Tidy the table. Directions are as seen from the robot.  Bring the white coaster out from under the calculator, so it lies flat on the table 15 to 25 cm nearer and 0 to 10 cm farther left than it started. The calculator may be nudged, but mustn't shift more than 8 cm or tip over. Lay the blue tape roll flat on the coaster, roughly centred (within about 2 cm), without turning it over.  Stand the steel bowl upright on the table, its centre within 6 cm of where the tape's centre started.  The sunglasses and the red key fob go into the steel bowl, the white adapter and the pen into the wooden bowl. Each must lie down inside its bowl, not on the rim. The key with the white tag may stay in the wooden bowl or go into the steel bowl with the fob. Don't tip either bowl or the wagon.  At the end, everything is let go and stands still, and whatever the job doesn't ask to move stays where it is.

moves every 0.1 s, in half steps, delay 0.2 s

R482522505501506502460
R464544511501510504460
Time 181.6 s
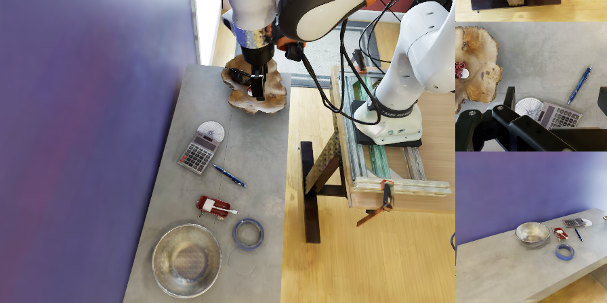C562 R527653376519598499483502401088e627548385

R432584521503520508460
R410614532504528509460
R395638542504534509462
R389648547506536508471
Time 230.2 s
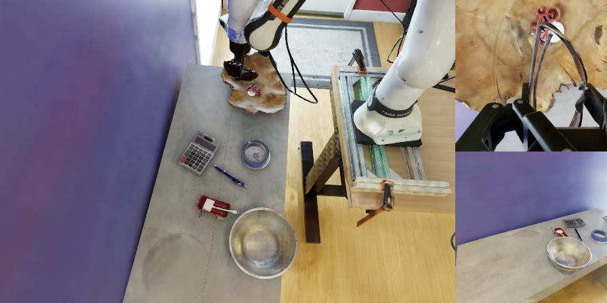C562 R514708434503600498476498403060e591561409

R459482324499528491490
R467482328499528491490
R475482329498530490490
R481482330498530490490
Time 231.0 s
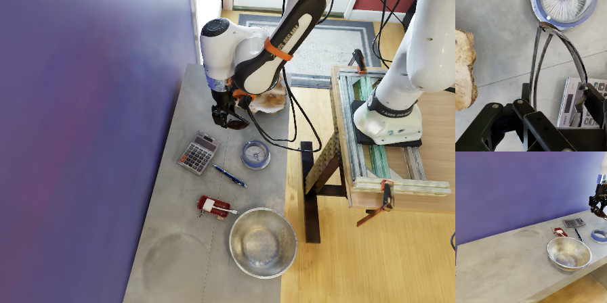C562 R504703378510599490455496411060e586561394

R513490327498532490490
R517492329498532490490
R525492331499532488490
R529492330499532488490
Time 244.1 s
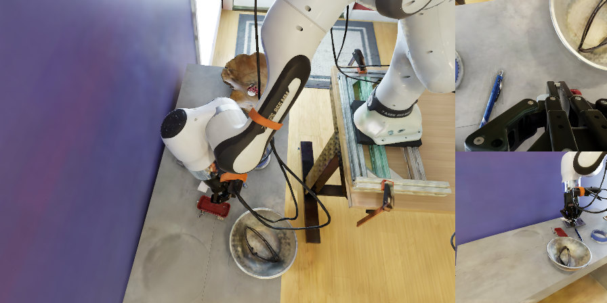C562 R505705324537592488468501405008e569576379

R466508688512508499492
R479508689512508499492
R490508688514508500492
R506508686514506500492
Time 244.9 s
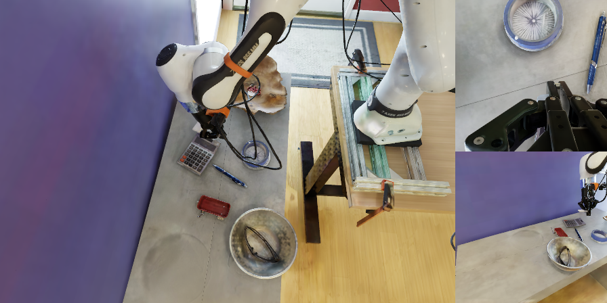C562 R501707379538592490456509411008e571573394

R569506674517506500492
R581508668516506501492
R590508662517504503492
R601508654517504503492
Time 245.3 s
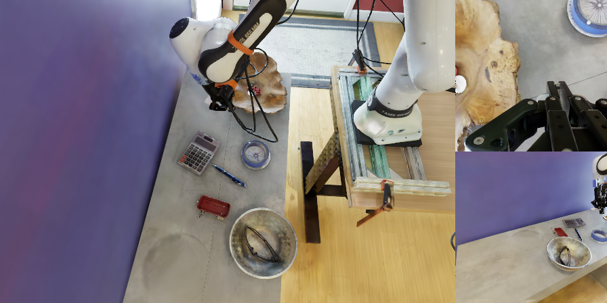C562 R511708405541591492451515414008e576570400

R609508648517504503492
R617510638515504504492
R622512632515504504492
R613532611513502505492
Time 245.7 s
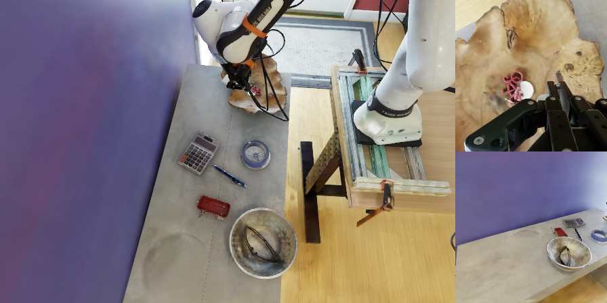C562 R528710428542590495446520418008e582566405

R600550593511498505492
R570564565509496506492
R544570545508494504492
R519562531508492504492
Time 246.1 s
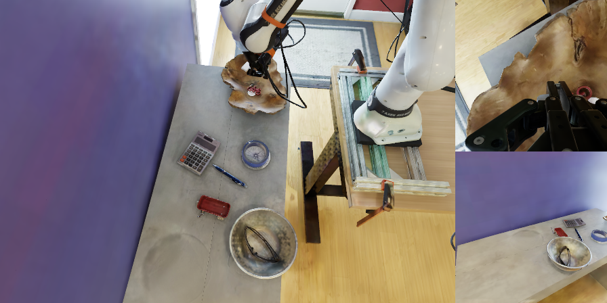C562 R546715442542591496443523421008e586564409

R503556525505492504492
R492540523505492504492
R486528522505492504492
R485518523507492503492
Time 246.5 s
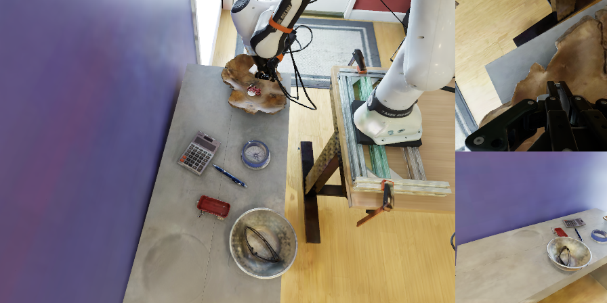C562 R550722443541591496443523421008e585566411

R485514523507492503492
R485512523507492503492
R485512523507494503492
R487512519504496502492
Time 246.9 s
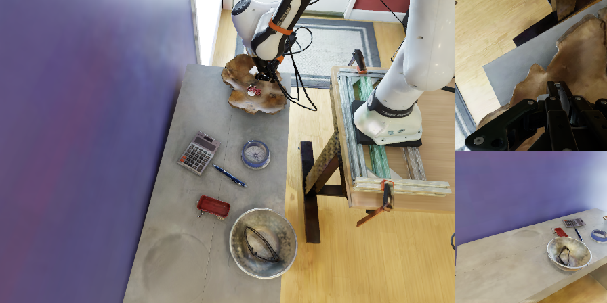C562 R550723444541591497444523421008e584567412

R488510514
R491508509
R493504505
hold
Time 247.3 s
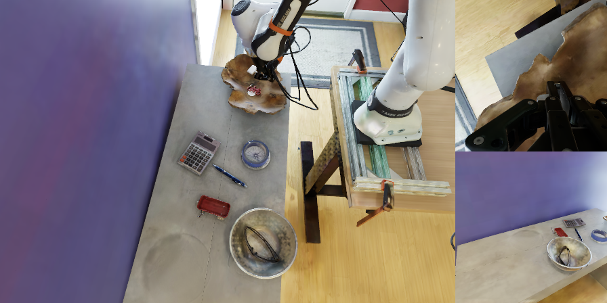C562 R549724446540592499445524420008e583568412

hold
hold
R502498496
R502498496
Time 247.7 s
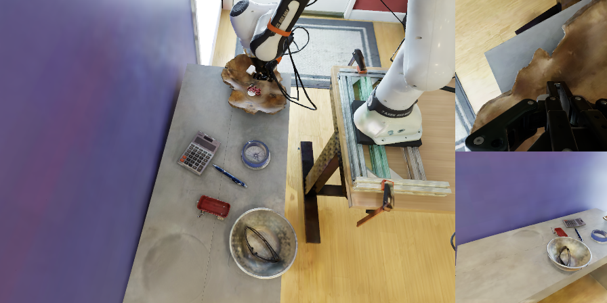C562 R548725447540592500445524420008e582568412

R502498496
R502498496
R502498496
R502498496
R502498496
R503496498500500500540
R503494498500500500540
R503476498500500500540
R503460498500500500540
R497452495498492501534
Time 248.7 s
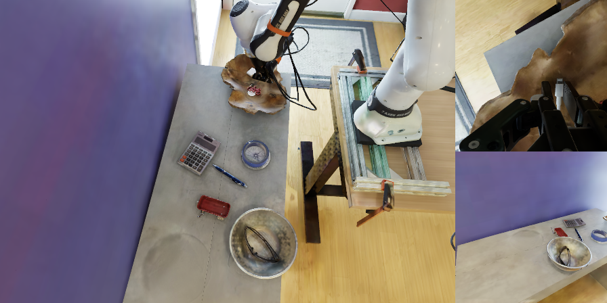C562 R548725447540592500445524420029e582568412

R493448490495484503525
R491458484490466510516
R490468482484450516507
R489478481481440521500
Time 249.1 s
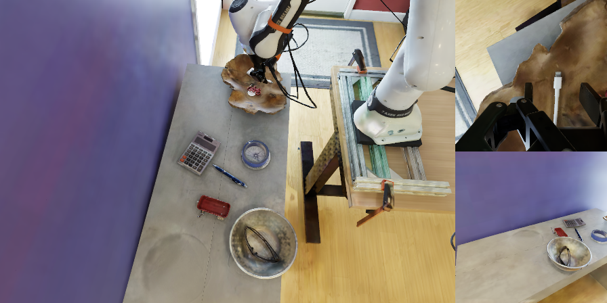C562 R546720447538592501448522417063e585566411

R485486482479434522500
R483490483478432525500
R480490485478432525500
R478490483478432525500
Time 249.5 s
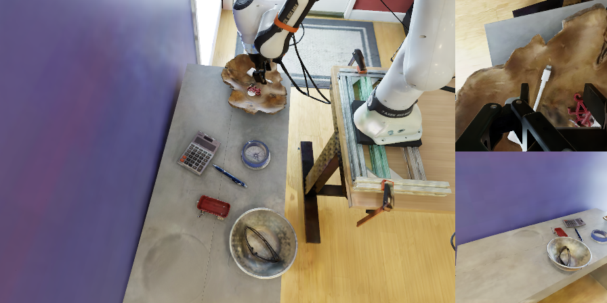C562 R542719444529596503474511404062e588563410

R477490485478434525500
R476490483477434526500
R475490481478434528500
R473490482478436528500
